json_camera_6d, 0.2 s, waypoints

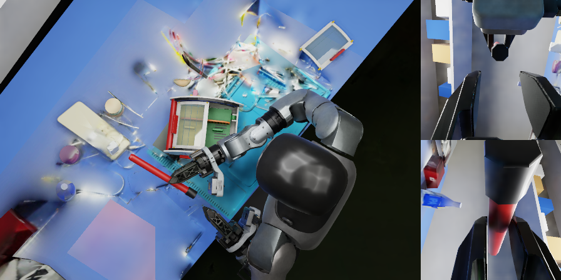R -89 92 1020, -86 47 -18, 19 -2 -98, 16. L -6 169 1036, -67 -73 -16, -23 -1 97, 34. Camera 1206, 0 -18 -98
{"right": {"position": [-0.089, 0.092, 1.020], "rotation": [0.465, 0.882, 0.072, 0.192, -0.021, -0.981], "gripper": 0.016}, "left": {"position": [-0.006, 0.169, 1.036], "rotation": [0.708, -0.687, 0.165, -0.232, -0.006, 0.973], "gripper": 0.034}}

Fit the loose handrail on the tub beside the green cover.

{"right": {"position": [-0.086, 0.103, 1.017], "rotation": [0.482, 0.872, 0.085, 0.214, -0.023, -0.977], "gripper": 0.000}, "left": {"position": [-0.006, 0.169, 1.036], "rotation": [0.708, -0.687, 0.164, -0.232, -0.007, 0.973], "gripper": 0.035}}
